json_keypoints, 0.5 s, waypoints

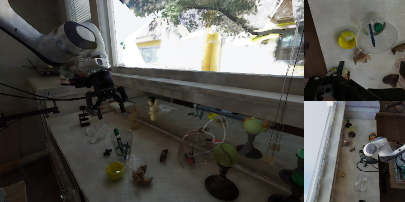R 433 34 192, 0 -41 -91, 100 1 0, 88. Camera 208 -444 396, 63 72 -28, 75 -66 -2
{"arm": {"points": [432.4, 83.6, 301.2, 378.8, 34.2, 191.8, 486.4, 34.7, 191.7]}}

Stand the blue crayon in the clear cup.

{"arm": {"points": [435.0, 83.4, 302.5, 381.1, 33.9, 193.2, 488.6, 34.2, 192.9]}}
